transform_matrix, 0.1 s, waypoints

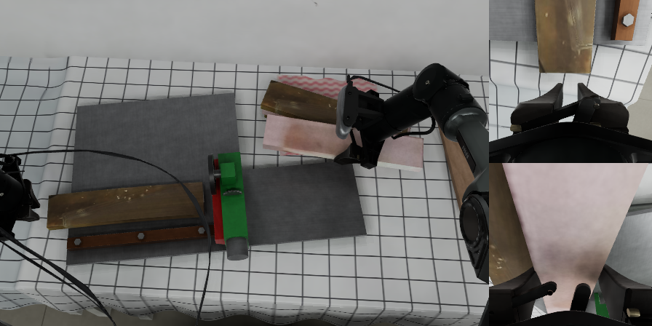R 421 -136 80, 3 51 -86, -100 6 0, 63. L 251 415 66, 1 -10 -100, -98 -20 1, 16. Camera -12 -8 876, 43 6 -90, 8 -100 -2
right matrix: -0.051 -0.998 0.028 0.421 -0.860 0.058 0.508 -0.136 -0.508 0.002 -0.861 0.080; gripper: 0.063
left matrix: 0.203 -0.979 0.010 0.251 -0.974 -0.203 -0.095 0.415 0.095 0.009 -0.995 0.066; gripper: 0.016

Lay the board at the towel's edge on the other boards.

right matrix: -0.105 -0.993 0.059 0.442 -0.855 0.121 0.505 -0.134 -0.508 0.003 -0.861 0.091; gripper: 0.049
left matrix: 0.204 -0.979 0.012 0.250 -0.974 -0.205 -0.094 0.415 0.094 0.008 -0.996 0.066
